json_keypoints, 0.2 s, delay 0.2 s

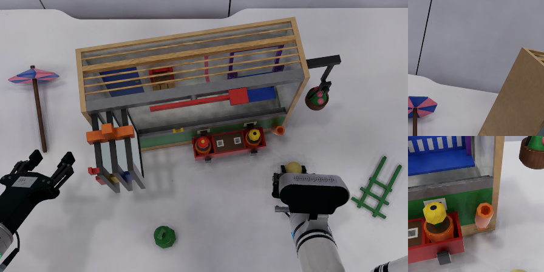R 341 -162 27, 70 -2 -71, -3 -100 -1, 31. L 330 238 190, 81 -31 -50, -16 -93 33, 53. Camera 156 4 868, 30 0 -96, -1 -100 0
{"right": {"points": [256.7, -159.7, 112.1, 341.7, -136.2, 26.8, 340.2, -187.1, 26.5]}, "left": {"points": [233.1, 275.0, 250.1, 324.3, 203.6, 202.1, 335.8, 271.8, 178.3]}}

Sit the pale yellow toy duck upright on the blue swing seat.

{"right": {"points": [257.7, -160.8, 132.7, 343.1, -140.6, 47.8, 341.6, -186.0, 47.7]}, "left": {"points": [233.1, 275.0, 250.1, 324.3, 203.4, 202.2, 335.9, 272.0, 178.2]}}
